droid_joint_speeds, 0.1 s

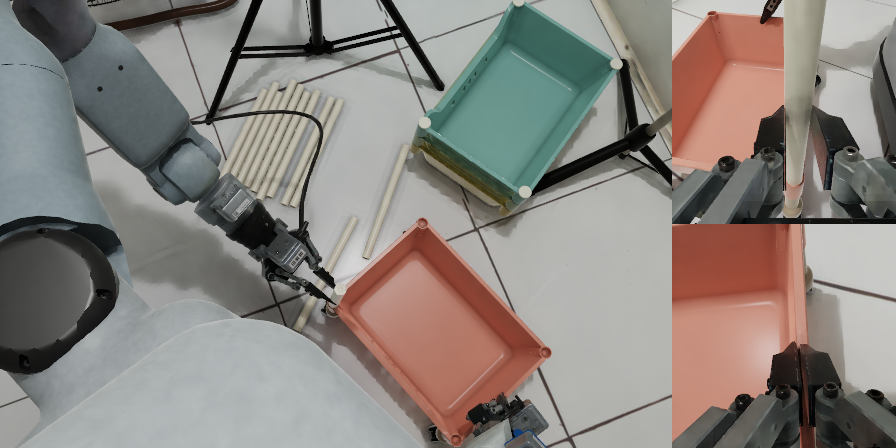R joints -97 52 4 119 54 -19 39, 265 -193 152, 55 6 -83, -8 -99 -13, 3. L joints 162 28 -51 -106 -33 -38 -2, 190 108 248, 8 -89 -45, -100 -9 0, 15. Camera 109 28 1209, 17 16 -97, 68 -73 0

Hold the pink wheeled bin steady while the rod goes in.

[0.00, 0.00, 0.00, 0.00, 0.00, 0.00, 0.00, 1.00, 0.07, 0.15, 0.05, 0.12, 0.00, -0.12, -0.14, 1.00]
